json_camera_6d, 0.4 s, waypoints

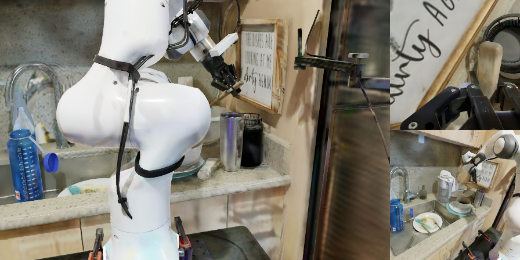R 150 -142 1181, 63 76 19, -55 60 -58, 20. Camera 452, 0 -96 -29
{"arm": {"position": [0.150, -0.142, 1.181], "rotation": [0.555, -0.263, -0.789, -0.548, 0.599, -0.584], "gripper": 0.020}}

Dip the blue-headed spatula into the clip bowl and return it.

{"arm": {"position": [0.135, -0.098, 1.266], "rotation": [0.709, -0.259, -0.656, -0.413, 0.601, -0.684], "gripper": 0.000}}
